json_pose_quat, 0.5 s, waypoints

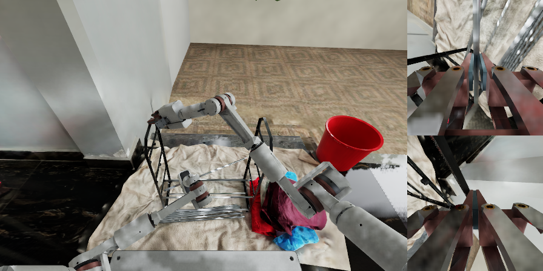R 679 205 561, 44 71 -55, 29 46 84, 0. L 589 104 257, 47 21 -86, -77 -37 -52, 8. Base. Camera 113 1 1051, 71 0 -71, 0 -100 0
{"right": {"position": [0.679, 0.205, 0.561], "rotation": [0.131, 0.242, 0.845, 0.459], "gripper": 0.000}, "left": {"position": [0.589, 0.104, 0.257], "rotation": [0.223, -0.813, 0.517, -0.149], "gripper": 0.008}, "base": [0.000, 0.000, 0.000]}

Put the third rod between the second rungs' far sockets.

{"right": {"position": [0.678, 0.204, 0.556], "rotation": [0.127, 0.242, 0.853, 0.445]}, "left": {"position": [0.614, 0.102, 0.255], "rotation": [0.233, -0.810, 0.516, -0.154], "gripper": 0.000}}
